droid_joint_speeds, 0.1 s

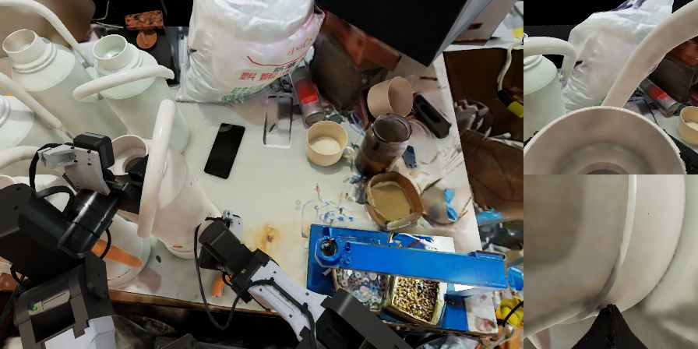R joints 56 109 57 4 -9 61, 242 208 28, 25 63 -74, 6 -77 -64, 0. L joints 34 57 63 -21 41 9, 320 268 370, 97 -15 -20, -15 -99 2, 70. Camera 102 12 781, 43 11 -90, 12 -99 -6

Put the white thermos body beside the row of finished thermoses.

[0.00, 0.01, 0.00, 0.00, 0.00, 0.00, 1.00, 0.04, 0.00, 0.00, -0.01, 0.04, 0.02, 0.69]
